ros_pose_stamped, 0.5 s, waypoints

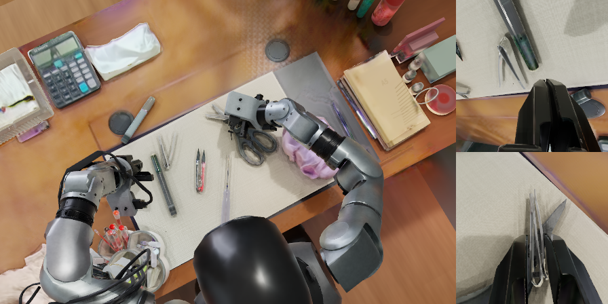R 346 -96 21, 44 59 -68, 79 -61 -1, 12. L 322 132 58, 21 -31 -93, 40 89 -21, 0. Camera 107 15 944, 18 -8 -98, -42 -91 0
right_pose: {position: {x: 0.3463, y: -0.0965, z: 0.0210}, orientation: {x: -0.822, y: -0.404, z: -0.357, w: 0.183}}
right_gripper: {position: 0.0120}
left_pose: {position: {x: 0.3220, y: 0.1319, z: 0.0578}, orientation: {x: 0.191, y: 0.962, z: -0.136, w: 0.137}}
left_gripper: {position: 0.0000}

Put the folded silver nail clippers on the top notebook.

right_pose: {position: {x: 0.3436, y: -0.0978, z: 0.0283}, orientation: {x: -0.822, y: -0.407, z: -0.354, w: 0.184}}
right_gripper: {position: 0.0000}
left_pose: {position: {x: 0.3220, y: 0.1321, z: 0.0578}, orientation: {x: 0.191, y: 0.962, z: -0.136, w: 0.136}}
